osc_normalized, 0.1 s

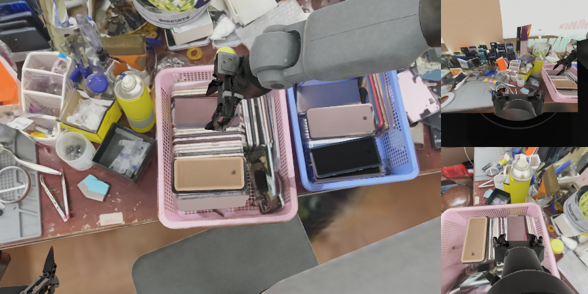R 471 -78 86, 15 38 -91, 93 -37 0, 79. L 293 322 231, 78 -24 -57, -29 -96 0, 89. Camera 126 25 1090, 25 -10 -96, -36 -93 0

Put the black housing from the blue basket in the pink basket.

[0.002, 0.001, 0.008, 0.000, 0.000, 0.000, -0.78, 0.000, 0.000, 0.000, 0.000, 0.000, 0.000, -1.00]
